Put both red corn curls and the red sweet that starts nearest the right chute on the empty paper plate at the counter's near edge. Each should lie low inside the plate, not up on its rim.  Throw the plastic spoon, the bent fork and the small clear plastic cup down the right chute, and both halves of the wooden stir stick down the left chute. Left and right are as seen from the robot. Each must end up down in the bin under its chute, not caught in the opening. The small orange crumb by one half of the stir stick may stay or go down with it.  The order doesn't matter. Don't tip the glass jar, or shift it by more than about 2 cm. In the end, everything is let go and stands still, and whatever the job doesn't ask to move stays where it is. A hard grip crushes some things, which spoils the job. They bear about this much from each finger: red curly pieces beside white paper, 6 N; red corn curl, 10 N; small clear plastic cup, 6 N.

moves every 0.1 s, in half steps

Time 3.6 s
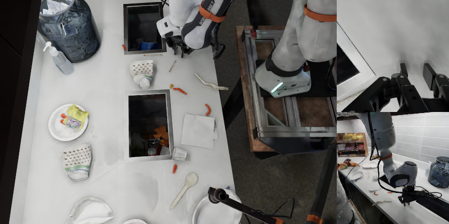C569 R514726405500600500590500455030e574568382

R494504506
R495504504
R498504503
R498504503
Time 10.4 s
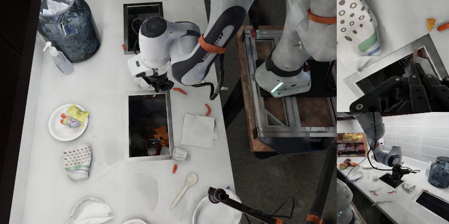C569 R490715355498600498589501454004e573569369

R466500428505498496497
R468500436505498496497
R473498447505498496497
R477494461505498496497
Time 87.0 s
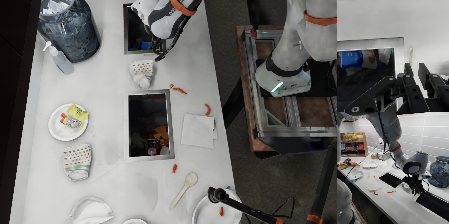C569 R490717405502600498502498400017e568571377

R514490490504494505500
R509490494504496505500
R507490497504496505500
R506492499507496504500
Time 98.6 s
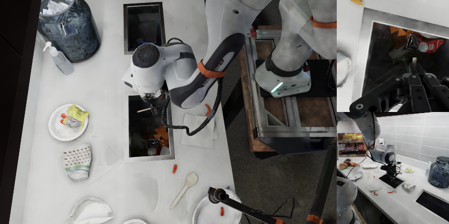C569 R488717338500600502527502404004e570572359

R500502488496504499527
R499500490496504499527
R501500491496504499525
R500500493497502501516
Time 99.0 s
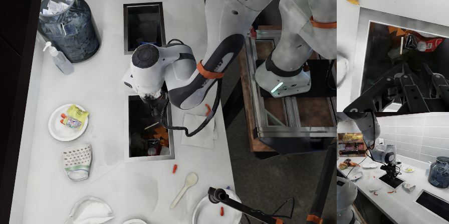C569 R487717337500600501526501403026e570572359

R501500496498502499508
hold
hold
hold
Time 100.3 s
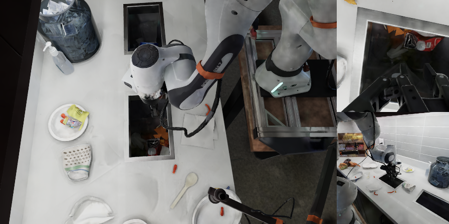C569 R487717337500600500525500403030e570572359

R523494446496484507500
R534492422493478510500
R541490412492476512500
R545486412491476513500
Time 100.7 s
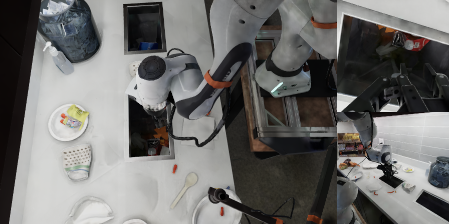C569 R491717325498600498535499406030e571572356

R546482418491476513500
R545478420490476515500
R547476421490476515500
R547476421490478515500
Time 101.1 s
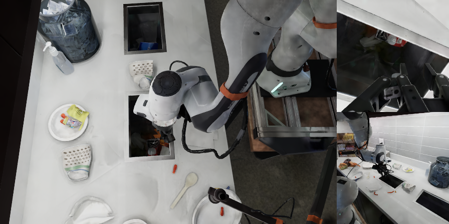C569 R496716311493600493547497412030e574571354

R547478421490478515500
R547478421490476515500
R546480422490476515500
R546482422490476515500
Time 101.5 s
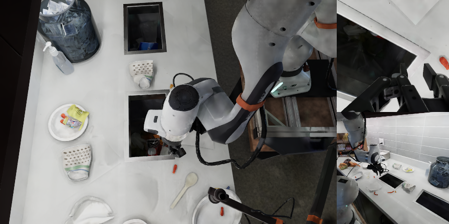C569 R502715297489599488557497418030e576571351

R544484421492476516500
R544486421492476516500
R542490420492474516500
R540494421492474516500
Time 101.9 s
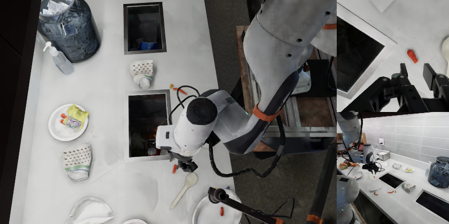C569 R509714283485597482566496425030e578571348

R537498421492474516500
R535502420492474516500
R535502417492474516500
R531502415492474516500
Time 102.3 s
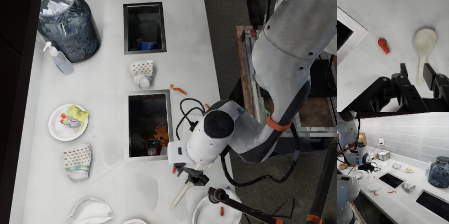C569 R515714271482595476575498433030e579573345

R520500437494480513500
R504520457496488509500
R489534476498494506500
R483544486498496506500
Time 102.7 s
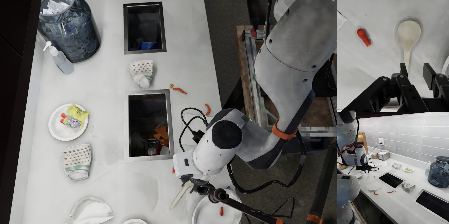C569 R518716264481595474578499438030e578575341

R480544490498496506500
R484532492498496506500
R484524492498496506500
R484518492498496506500
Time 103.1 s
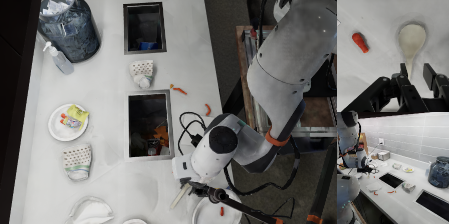C569 R517722263481595474578499438030e575578337

R484514492498496506500
R483516494498496506500
R484512495498496506500
R488514497498496506500
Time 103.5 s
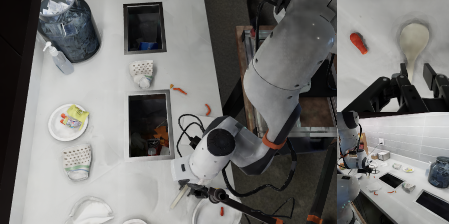C569 R516724262481595474578499438030e574580335

R489514498498496506500
R491510499498496506500
R491504499498496506500
R491500499498496506500
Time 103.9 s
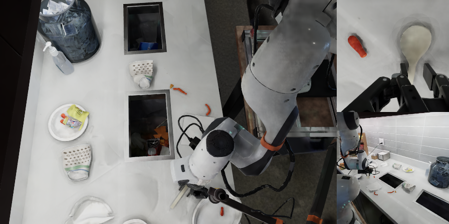C569 R516726262481595474578499438030e573581334

R491498499498496506500
R491498499498496506500
R493498500498496506500
R494498501
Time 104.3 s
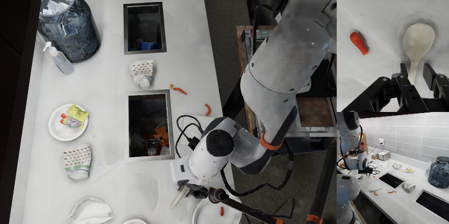C569 R515726262480594474579500439030e573582334

hold
hold
R504498501
R504498501
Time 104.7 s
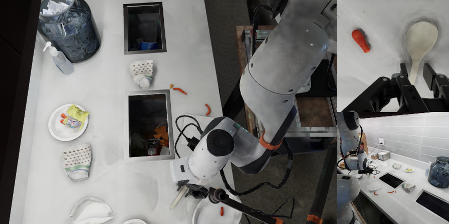C569 R514726262479594473580501440030e573582334

R503500502
R502500504
R502500504
hold
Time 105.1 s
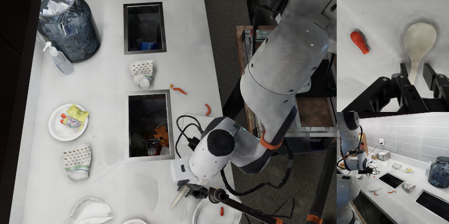C569 R515726262479594473579501439030e573582334

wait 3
R502500501
R502500501501500498470
R502500501501500498470
R502500501501500498472
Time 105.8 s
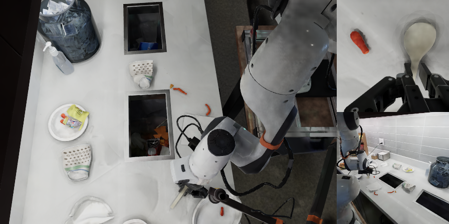C569 R515726262479594473579501439015e573582334

R502500501501500498481
R502500501501500498490
R502500501501500498491
R502500501501500498491
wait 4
R504484505
R506468506
R510440528
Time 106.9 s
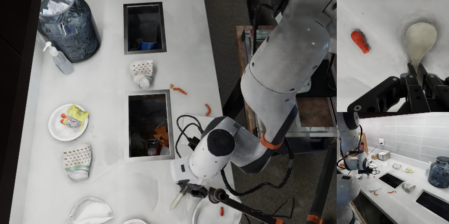C569 R515725262479594473579501439010e573581335

R515414550
R515426550
R513444539
R510468525
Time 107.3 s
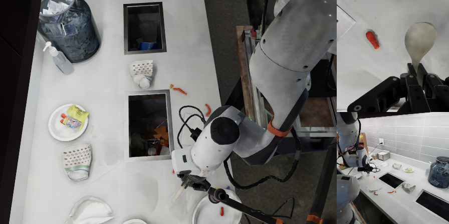C569 R516716267479594474578500438010e577575342

R508486513
R506494506
R502494504
R499492502
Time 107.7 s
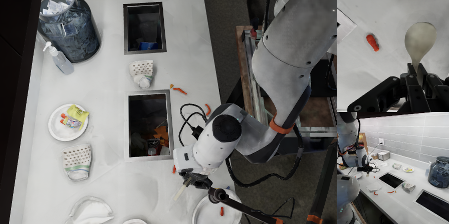C569 R517716268479594474579500439010e578574343

R497492501
R497494501
hold
hold
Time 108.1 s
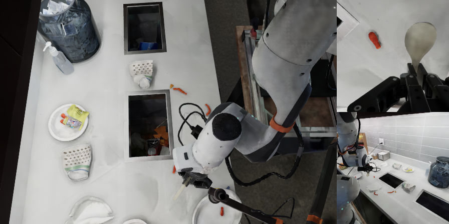C569 R516715269479594473580500439010e578573344

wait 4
R500494529
R502488559501502498491
R504482586504502498491
R503480573
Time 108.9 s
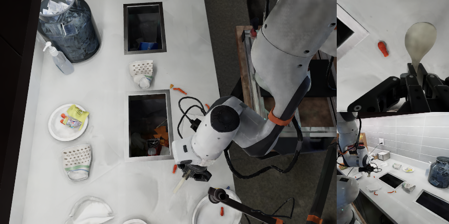C569 R516714276480595475579501439010e579572348

R506478575
R509476578502500497491
R510478588
R506480571
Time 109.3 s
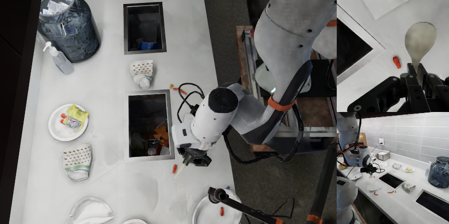C569 R517712287482595476580500439010e581568355

R504480574503500499491
R506482578504500498491
R505482587
R503482569
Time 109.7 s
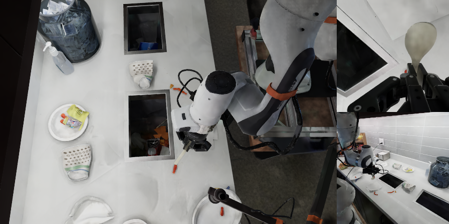C569 R517710299483596478580500440010e586565360

R501482572503502499491
R501484575
R501484587504502498491
R500486567
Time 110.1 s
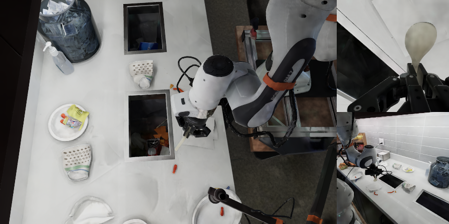C569 R518709311485597480580500439010e591563363

R498486570
R494486575503502499491
R493488588
R493490569
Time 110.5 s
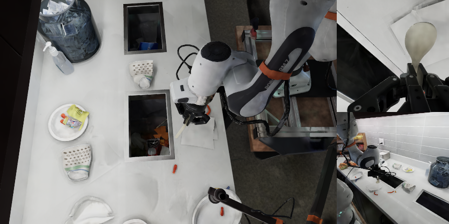C569 R518709322486597482580500440010e595562365

R494490572500502500491
R494490575501500498491
R493490588
R490490570
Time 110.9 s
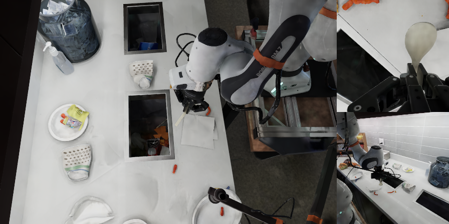C569 R518709334488598483580500440010e598561368

R491490573502502501491
R491490576503502499491
R491490587
R490490570
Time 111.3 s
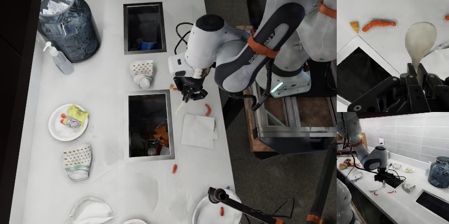C569 R518709345489598484579499439010e600561370

R489492576503500499491
R491492580506500499491
R489492593
R490492574
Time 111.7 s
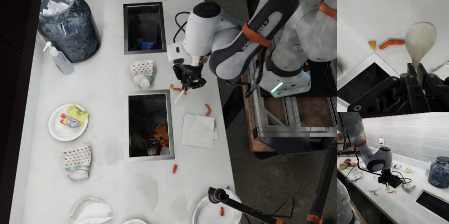C569 R518708356490598486579499439010e601561372

R490492577504500501491
R491494580
R489494593506498499491
R490494574
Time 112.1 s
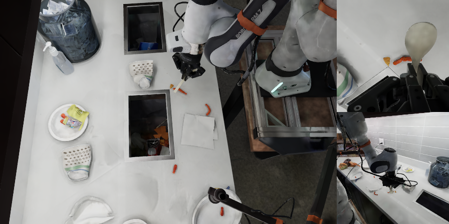C569 R518709367491599487579499439010e602560374

R487494579
R484492583504500498491
R481492595
R479492577
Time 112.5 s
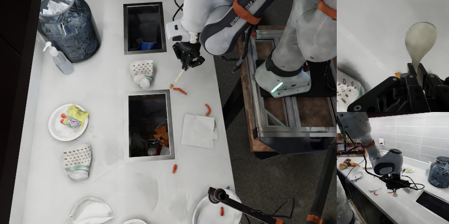C569 R518708379492599488579499439010e602560375

R469494580504500501491
R463498583506500499491
R458502594507498497491
R463506579505500496491
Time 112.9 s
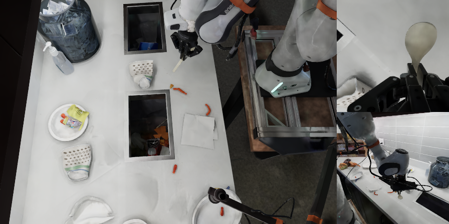C569 R516707389492599490579500439010e601561377

R454512582505500496491
R446516584505500496491
R436518595508498495491
R446518579505500496491
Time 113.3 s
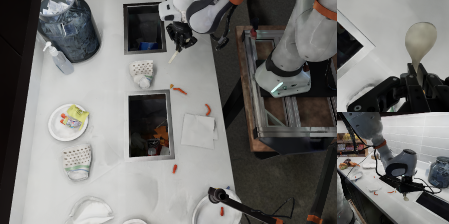C569 R512707399493599491579500439010e595561380

R439522580506500494491
R432524580506500494491
R422526587508498495491
R433524573508498495491
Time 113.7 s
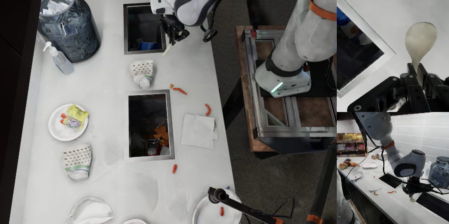C569 R505708408494600493579500439010e588563382

R430526574506498494491
R425528575506500494491
R415528583508500495491
R429526573508500495491
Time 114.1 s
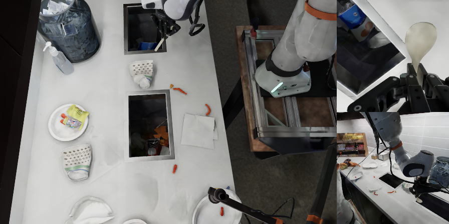C569 R497709416495600494579500439010e579566385

R428530575508498495491
R425532578509498494491e421546537
R417530584509498494491e419550540
R430528571506500494491
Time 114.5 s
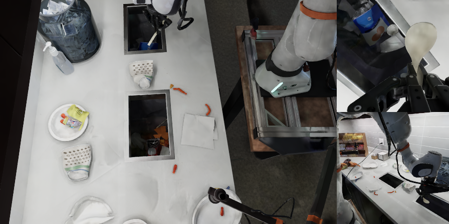C569 R489711424497600497580500440010e572570388

R431530565505502496491
R435530556505502496491
R438528551507502497491
R443526547507502497491
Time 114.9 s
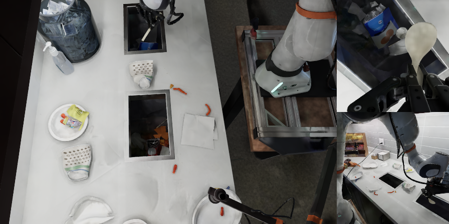C569 R482712431498600497580500440010e566574391

R450524544505502496491
R457524541505502496491
R462522537505502496491
R465522535507502497491
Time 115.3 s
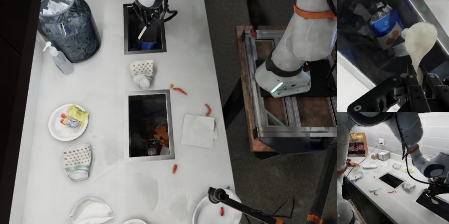C569 R478713434499600498580499440010e563577393

R472520529507502497491
R476520530507502497491
R479520532506502499491
R480520535506502499491
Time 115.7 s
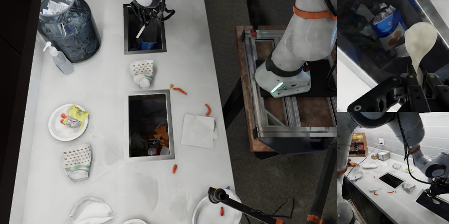C569 R477714436499600498580500440010e562578394

R482518531
R483518527
R484518521504500498521
R485518519504500498521
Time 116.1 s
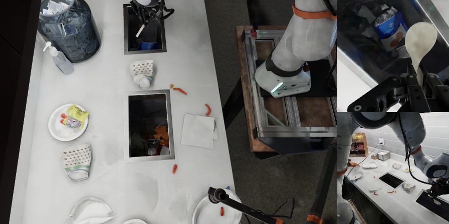C569 R476714437499600498580500440014e561578394

R486516517504500498521
R486516517504500498512
R489516517
R491512513
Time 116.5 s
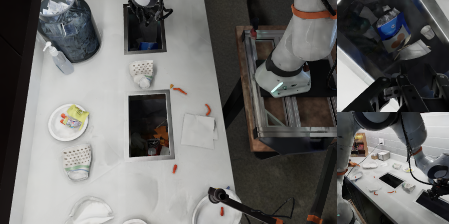C569 R475716438500600499580500440031e559580395

R495508508
R498502503
hold
R502494497
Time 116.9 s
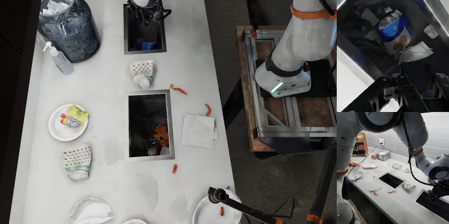C569 R474717440500600500580500440031e558581396

R503494495
R503494495
R503496495
R503496495
R503496495
R503496495
R503496495
R502496497
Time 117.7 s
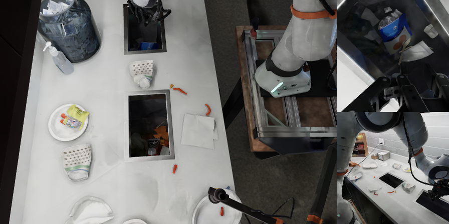C569 R474717439500600500580500440031e558581395

R504496498
R504498498
R506498499
R506500499
